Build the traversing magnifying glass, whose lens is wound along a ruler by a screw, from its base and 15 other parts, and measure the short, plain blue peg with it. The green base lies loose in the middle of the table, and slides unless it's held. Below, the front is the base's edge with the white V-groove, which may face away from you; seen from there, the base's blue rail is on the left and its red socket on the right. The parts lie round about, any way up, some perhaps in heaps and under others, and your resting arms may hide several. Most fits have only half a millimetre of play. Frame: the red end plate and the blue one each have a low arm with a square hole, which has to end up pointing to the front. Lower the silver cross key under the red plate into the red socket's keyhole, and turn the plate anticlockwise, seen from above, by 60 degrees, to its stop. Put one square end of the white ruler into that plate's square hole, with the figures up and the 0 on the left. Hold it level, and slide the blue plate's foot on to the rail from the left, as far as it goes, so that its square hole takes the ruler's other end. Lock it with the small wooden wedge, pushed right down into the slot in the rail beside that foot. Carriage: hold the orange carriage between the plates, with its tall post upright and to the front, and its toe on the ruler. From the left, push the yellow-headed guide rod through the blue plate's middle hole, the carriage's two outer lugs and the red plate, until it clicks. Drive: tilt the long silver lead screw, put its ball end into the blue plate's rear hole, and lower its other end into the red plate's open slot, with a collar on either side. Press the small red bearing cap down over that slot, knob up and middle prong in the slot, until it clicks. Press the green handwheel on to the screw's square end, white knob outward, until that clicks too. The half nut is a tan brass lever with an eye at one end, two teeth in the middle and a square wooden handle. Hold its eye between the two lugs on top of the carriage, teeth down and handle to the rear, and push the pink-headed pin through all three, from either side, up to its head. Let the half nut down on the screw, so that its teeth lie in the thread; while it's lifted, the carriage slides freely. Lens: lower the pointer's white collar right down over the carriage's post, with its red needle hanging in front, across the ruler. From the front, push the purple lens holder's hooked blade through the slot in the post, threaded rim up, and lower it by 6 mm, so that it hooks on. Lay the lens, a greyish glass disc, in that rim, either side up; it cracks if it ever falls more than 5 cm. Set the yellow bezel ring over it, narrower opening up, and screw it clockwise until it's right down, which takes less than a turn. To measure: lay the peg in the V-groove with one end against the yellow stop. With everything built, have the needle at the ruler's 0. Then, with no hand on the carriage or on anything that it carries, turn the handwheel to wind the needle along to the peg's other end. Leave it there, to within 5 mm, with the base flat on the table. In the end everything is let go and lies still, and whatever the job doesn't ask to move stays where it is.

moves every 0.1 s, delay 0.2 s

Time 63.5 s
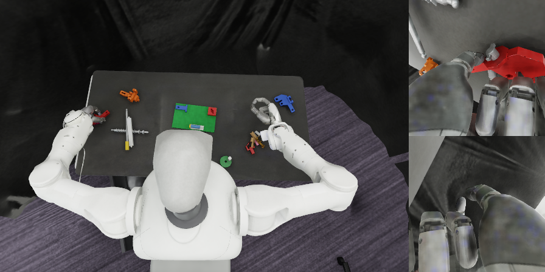C572 R559764374415522548447467422016e612706271 L370806373531595506428519566017e371717277

L499491501
L504494500500501497490
L510493498500501494490
L512492498500501493490
L512493497500502493490
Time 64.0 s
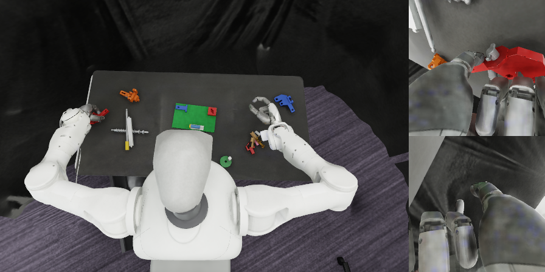C572 R559764374415522548447467422027e612706271 L372801372534594506429522567017e370715275

L512493498501502493490
L509494498501501495490
L509494498500501495490
L511493498500501493490
L512493498501501493490
